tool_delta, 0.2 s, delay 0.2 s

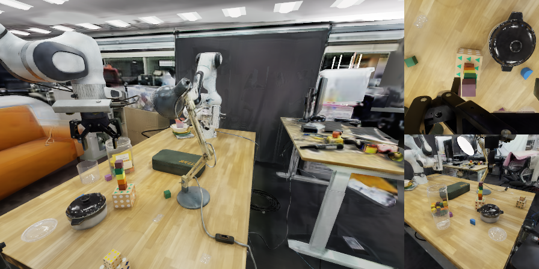R -347 237 528, -1 100 -1, -98 -1 -22, 87. Camera 515, 1 32 95, 100 -2 0

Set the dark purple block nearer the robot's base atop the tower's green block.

done
